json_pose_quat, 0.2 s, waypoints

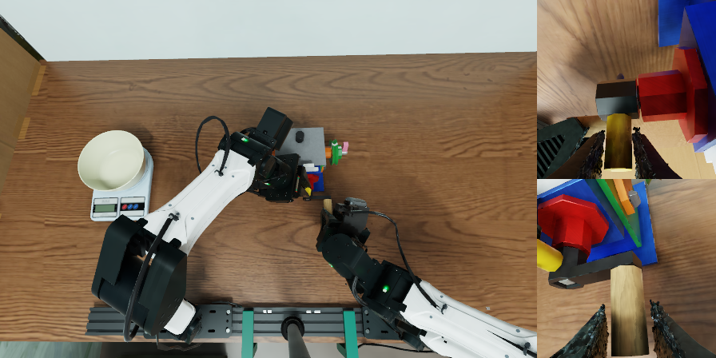R 234 -80 97, 81 20 -55, 1 -94 -34, 26. L 283 -19 128, -7 -59 -81, 98 -18 4, 13. Camera 68 33 799, 34 4 -94, 0 -100 -4
{"right": {"position": [0.234, -0.080, 0.097], "rotation": [0.153, -0.877, 0.075, -0.448], "gripper": 0.026}, "left": {"position": [0.283, -0.019, 0.128], "rotation": [0.213, 0.734, 0.603, -0.226], "gripper": 0.013}}

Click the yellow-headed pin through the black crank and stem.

{"right": {"gripper": 0.025}, "left": {"position": [0.285, -0.022, 0.124], "rotation": [0.219, 0.734, 0.602, -0.225], "gripper": 0.000}}
